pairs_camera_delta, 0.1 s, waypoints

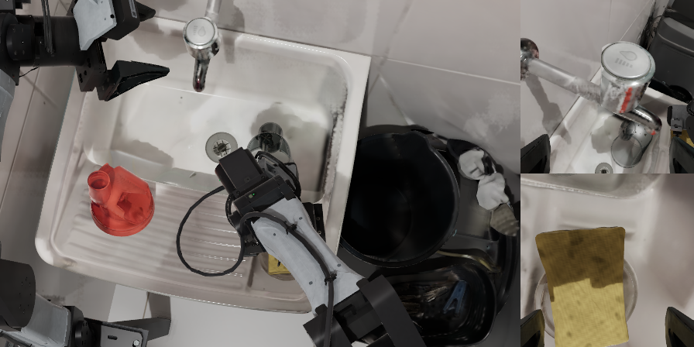R 45 96 1071, 19 20 96, 98 -12 -16, 77. L -134 -161 833, 85 -10 51, 25 94 -24, 77. Camera 1073, 0 -19 -98

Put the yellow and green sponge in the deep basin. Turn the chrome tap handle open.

R: position x=-6 y=+1 z=+6 rotation rx=+0.4 ry=-0.8 rz=+0.1 grip=-1 | L: position x=+10 y=-2 z=-19 rotation rx=+3.6 ry=+3.6 rz=+2.7 grip=-1
